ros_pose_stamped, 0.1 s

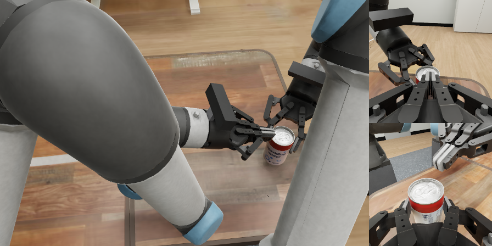R 395 -232 83, -71 54 -46, 61 79 0, 50. L 377 -182 143, 11 -91 -39, -99 -12 1, 1. Camera -37 30 740, 61 -6 -79, -10 -99 0
right_pose: {position: {x: 0.3953, y: -0.2323, z: 0.0830}, orientation: {x: -0.274, y: -0.808, z: -0.166, w: 0.493}}
right_gripper: {position: 0.0504}
left_pose: {position: {x: 0.3770, y: -0.1815, z: 0.1426}, orientation: {x: 0.626, y: -0.551, z: 0.412, w: 0.368}}
left_gripper: {position: 0.0014}

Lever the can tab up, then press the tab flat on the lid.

right_pose: {position: {x: 0.3953, y: -0.2323, z: 0.0830}, orientation: {x: -0.274, y: -0.809, z: -0.166, w: 0.493}}
right_gripper: {position: 0.0098}
left_pose: {position: {x: 0.3806, y: -0.1861, z: 0.1403}, orientation: {x: 0.625, y: -0.550, z: 0.414, w: 0.368}}
left_gripper: {position: 0.0009}
